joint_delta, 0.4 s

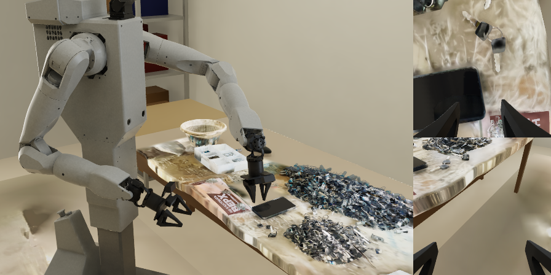R joints 31 -4 -2 111 -4 -12 2, 444 -240 42, 93 3 -36, 2 -100 -2, 89. L joints 73 16 -101 -67 92 54 -12, 669 -69 77, 18 -17 -97, -73 -68 -1, 41. Torso joints -163. Base. Camera 1042 -1596 886, -33 88 -34, 94 35 0

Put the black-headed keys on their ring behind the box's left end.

L490465510547488502514500 B500500500
